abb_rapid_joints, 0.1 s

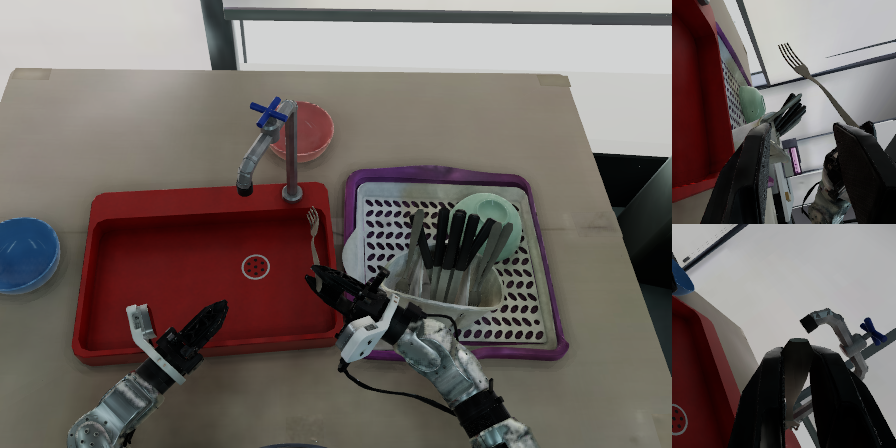R joints -40 -40 29 9 0 -33 12, 347 -18 214, 48 85 20, 38 -42 83, 14. L joints -21 14 33 2 -96 70 3, 335 113 139, 75 -66 10, -21 -8 97, 35. Camera 12 2 885, 52 -6 -85, -3 -100 6
T_ROB_R: MoveAbsJ [-39.6,-40.4,29.3,8.5,0.5,-33.2,12.4], vmax, fine, tool0;
T_ROB_R: g_MoveTo 14.1;
T_ROB_L: MoveAbsJ [-20.9,14.3,33.4,1.9,-96.4,69.7,2.9], vmax, fine, tool0;
T_ROB_L: g_MoveTo 35.2;

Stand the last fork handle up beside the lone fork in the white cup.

T_ROB_R: MoveAbsJ [-38.9,-44.0,26.6,-1.1,15.4,-18.6,17.4], vmax, fine, tool0;
T_ROB_R: g_MoveTo 0.0;
T_ROB_L: MoveAbsJ [-21.4,13.4,35.3,2.0,-95.7,71.3,3.3], vmax, fine, tool0;
T_ROB_L: g_MoveTo 36.4;
